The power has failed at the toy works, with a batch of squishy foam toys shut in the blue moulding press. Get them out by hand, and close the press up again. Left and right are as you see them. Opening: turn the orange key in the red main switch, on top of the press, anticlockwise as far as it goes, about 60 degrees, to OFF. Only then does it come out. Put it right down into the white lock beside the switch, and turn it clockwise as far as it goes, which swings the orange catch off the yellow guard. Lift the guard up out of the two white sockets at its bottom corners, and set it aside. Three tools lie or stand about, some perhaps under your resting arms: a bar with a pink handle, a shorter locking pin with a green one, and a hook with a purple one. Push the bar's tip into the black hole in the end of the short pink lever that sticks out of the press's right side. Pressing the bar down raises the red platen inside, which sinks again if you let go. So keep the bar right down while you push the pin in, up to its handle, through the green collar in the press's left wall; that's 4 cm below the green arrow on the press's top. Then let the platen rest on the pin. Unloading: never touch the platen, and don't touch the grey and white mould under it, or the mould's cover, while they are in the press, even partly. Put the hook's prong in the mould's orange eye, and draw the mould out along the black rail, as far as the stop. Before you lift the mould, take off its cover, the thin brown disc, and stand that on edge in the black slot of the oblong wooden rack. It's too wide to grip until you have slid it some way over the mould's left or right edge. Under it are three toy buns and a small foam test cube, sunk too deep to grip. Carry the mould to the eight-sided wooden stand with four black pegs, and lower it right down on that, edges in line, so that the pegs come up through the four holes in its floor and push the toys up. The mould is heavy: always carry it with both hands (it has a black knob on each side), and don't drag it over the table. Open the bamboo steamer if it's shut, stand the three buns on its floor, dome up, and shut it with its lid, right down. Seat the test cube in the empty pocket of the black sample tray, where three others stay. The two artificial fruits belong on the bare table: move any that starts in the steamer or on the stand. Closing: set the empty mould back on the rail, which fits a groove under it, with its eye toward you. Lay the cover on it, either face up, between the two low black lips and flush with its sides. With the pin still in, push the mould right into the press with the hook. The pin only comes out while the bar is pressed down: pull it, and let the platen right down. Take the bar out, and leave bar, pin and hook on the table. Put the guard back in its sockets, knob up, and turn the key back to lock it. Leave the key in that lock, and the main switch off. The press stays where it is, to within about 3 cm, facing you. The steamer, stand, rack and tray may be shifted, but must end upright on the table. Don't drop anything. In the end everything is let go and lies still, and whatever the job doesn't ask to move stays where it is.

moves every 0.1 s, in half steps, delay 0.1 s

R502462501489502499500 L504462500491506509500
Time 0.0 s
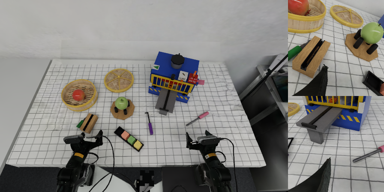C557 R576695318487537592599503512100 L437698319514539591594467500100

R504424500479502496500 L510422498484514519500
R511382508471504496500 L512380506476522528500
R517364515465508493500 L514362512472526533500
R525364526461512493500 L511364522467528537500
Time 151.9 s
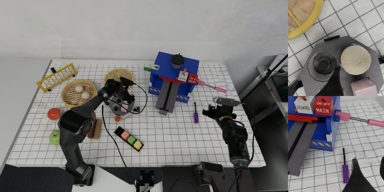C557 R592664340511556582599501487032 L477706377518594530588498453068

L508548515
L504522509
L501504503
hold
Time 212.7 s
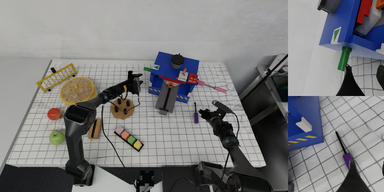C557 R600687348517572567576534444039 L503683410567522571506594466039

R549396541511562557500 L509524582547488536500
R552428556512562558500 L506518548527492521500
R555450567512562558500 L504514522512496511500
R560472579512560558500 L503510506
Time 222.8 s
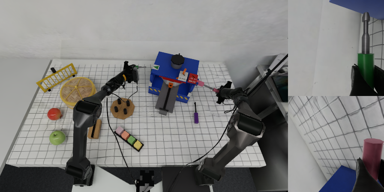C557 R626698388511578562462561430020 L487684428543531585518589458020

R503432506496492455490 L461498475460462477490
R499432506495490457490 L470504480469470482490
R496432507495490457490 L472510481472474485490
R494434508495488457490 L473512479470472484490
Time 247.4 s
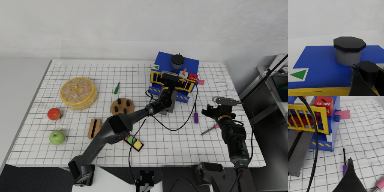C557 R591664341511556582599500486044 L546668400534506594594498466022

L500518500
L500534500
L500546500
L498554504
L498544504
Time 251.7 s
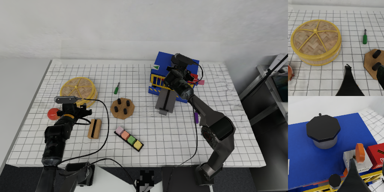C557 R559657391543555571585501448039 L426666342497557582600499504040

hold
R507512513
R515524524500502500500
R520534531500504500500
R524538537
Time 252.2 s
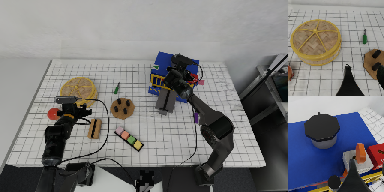C557 R561659393545555570585499447039 L426666342497557582600498504040

R523538539501504503500
R524538537503504504500
R516526526
R508510515
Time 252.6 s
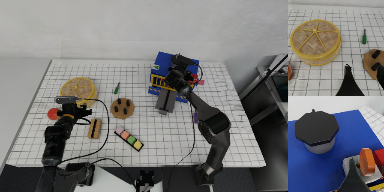C557 R564666398547556569583499445039 L426666342497557582600498504040

R503504506
R503502504
R503502504
R503502504
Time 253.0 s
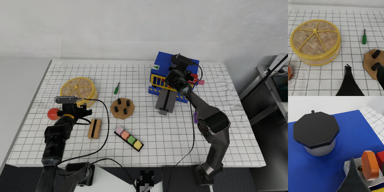C557 R564666399546555569583500445039 L426666342498557582600498504040

hold
hold
hold
R500500500498500499462
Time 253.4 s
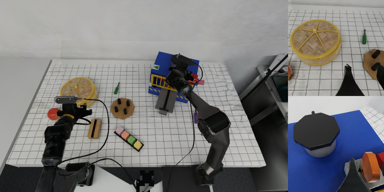C557 R565666399546555570583500445031 L426666342498557582600498504040

R500500500500500500462
R500498500500500500477
R500500500500500500493
R498500499500500500493
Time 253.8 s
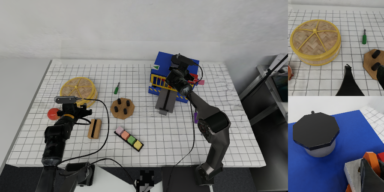C557 R565666399546555569583500445009 L426666342498557582600498504040

R498500499500500500493
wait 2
R498500499501480498493
R496502500501458498493
R495502502499442497493
R495502502499436497493
R495500502500434500493
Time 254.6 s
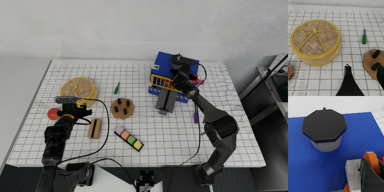C557 R565666399526555579595500469009 L426666342498557582600498504040

R495500502501434498493
R495500502501436498493
R496500500501444498493
R497500501503460499493
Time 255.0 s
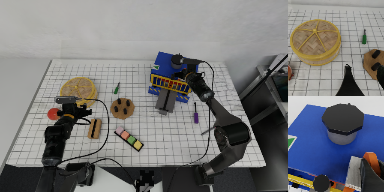C557 R565666399497556583600500504009 L426666342498557582600498504040

R498500499502458501493
R498504499500458500493
R498502499503462499493
R496502498500454500493
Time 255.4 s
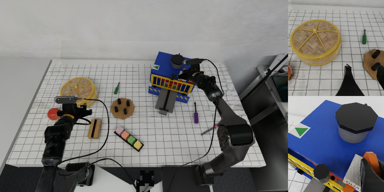C557 R565666399478555580596500527009 L426666342498557582600498504040

R496502500500446500493
R494502499500440500493
R494500499500440500493
R494500499500460500493
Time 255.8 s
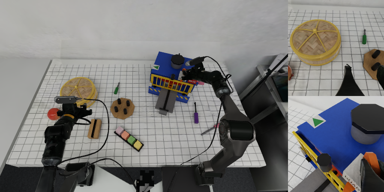C557 R565666399455556570584500554009 L426666342498557582600498504040

R496500498502480501493
R496500498502492501492
R498500499503494499493
R497500501503494499493
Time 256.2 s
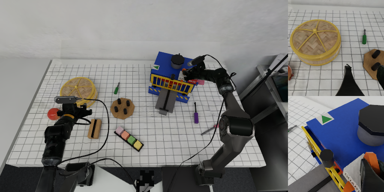C557 R565666399450556567581501559009 L426666342498557582600498504040

R497500501503494499531
R497500501503494499531
R499498502500498500522
R497494501
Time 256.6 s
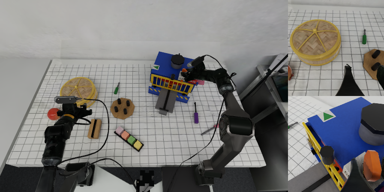C557 R565667399449556565578499563038 L426666342498557582600498504040

R497492501
R498496499
R498496499
R511474479501508503500
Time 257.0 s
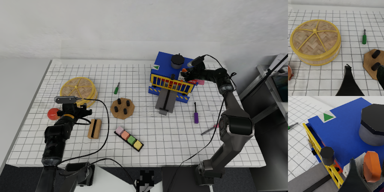C557 R565667399449556565579500562038 L426666342498557582600498504040

R524452458501514503500
R536430435502520501500
R543422421501522498500
R542420411499524497500
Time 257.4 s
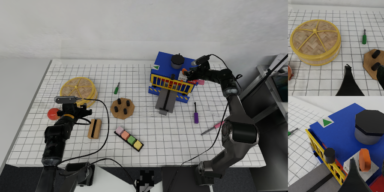C557 R570654390455554571585501553038 L426666342498557582600498504040

R540420406496524498500
R533434416496520498500
R528448429495518497500
R519476456495510497500
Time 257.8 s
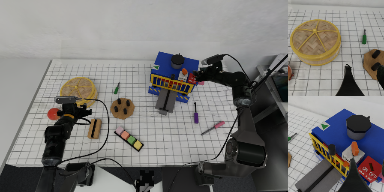C557 R574642378462554575590501544038 L426666342498557582600498504040

R512492477497506496500
R509498491
R506500497
R506500497
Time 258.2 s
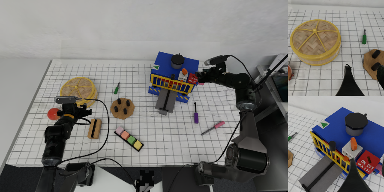C557 R575641376464555575591502542038 L426666342498557582600498504040

R506500497
R505500498
R505502498
R503502499
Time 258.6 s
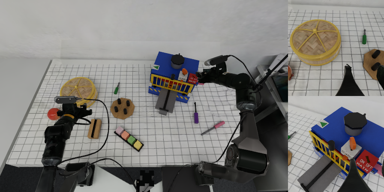C557 R576641375465555575591501542038 L426666342498557582600498504040

hold
hold
hold
hold
hold
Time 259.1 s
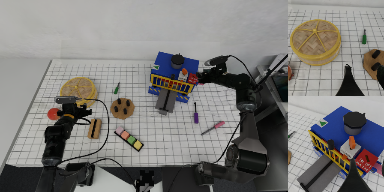C557 R576641375465556575591501541038 L426666342498557582600498504040

hold
hold
hold
hold
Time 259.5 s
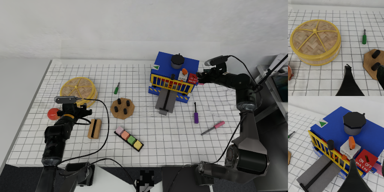C557 R576641375465556576591501541038 L426666342498557582600498504040

hold
hold
hold
hold
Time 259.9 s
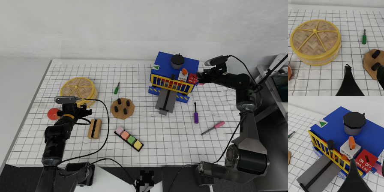C557 R576641375465556576591501541038 L426666342498557582600498504040

hold
hold
hold
hold
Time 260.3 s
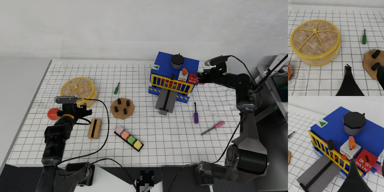C557 R576641375465556576591501541038 L426666342498557582600498504040

done
